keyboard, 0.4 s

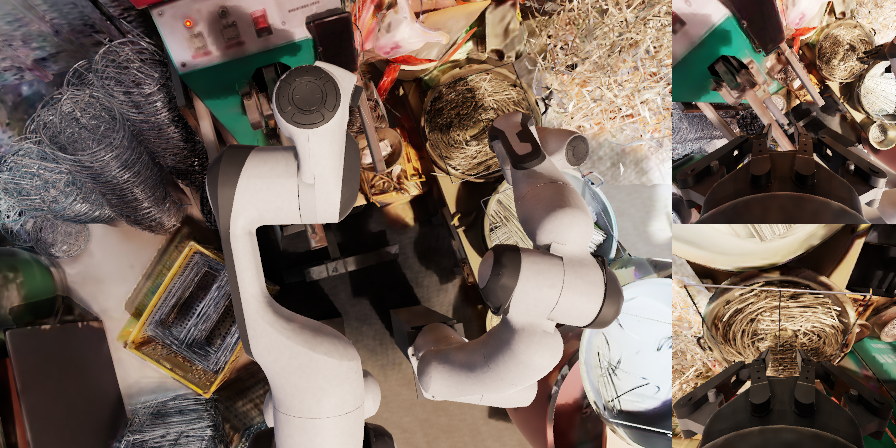R 487 1169 380, -14 91 38, -93 1 -37, 43. L -28 727 228, 1 99 16, 94 5 -34, 36. Camera 1752, 0 99 10, 100 0 0

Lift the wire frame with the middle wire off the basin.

R> d4 f3 w5 e1 L> d2 f1 s4 q1 l1 x1
